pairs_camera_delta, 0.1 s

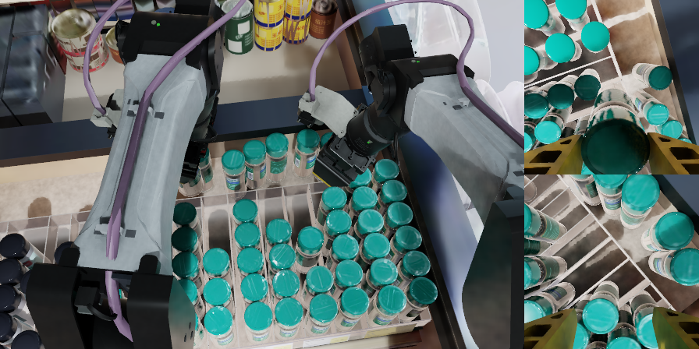R 108 -25 718, -36 31 88, 51 -72 46, 51. L -113 -29 639, -22 35 91, 18 -90 39, 42. Camera 801, 0 -51 -86

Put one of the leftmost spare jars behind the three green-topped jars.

R: position x=+13 y=-22 z=+21 rotation rx=+1.2 ry=+5.5 rz=+7.8 grip=-1 | L: position x=+13 y=+19 z=-27 rotation rx=+2.3 ry=-6.6 rz=-14.6 grip=-13
